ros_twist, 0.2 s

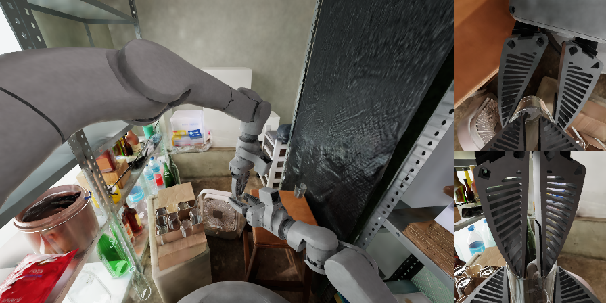R 526 -14 119, 78 55 -31, 53 -83 -14, 54. L 528 -17 141, -5 13 -99, -72 68 12, 16. Base. Camera 37 25 621, 86 0 -50, 0 -100 0

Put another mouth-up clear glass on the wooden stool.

right_twist: {linear: {x: 0.005, y: -0.001, z: 0.005}, angular: {x: -0.03, y: -0.01, z: -0.01}}
right_gripper: {position: 0.043}
left_twist: {linear: {x: 0.008, y: 0.002, z: 0.010}, angular: {x: 0.01, y: 0.00, z: 0.01}}
left_gripper: {position: 0.013}
cmd_vel: {linear: {x: 0.000, y: 0.000}, angular: {z: 0.00}}
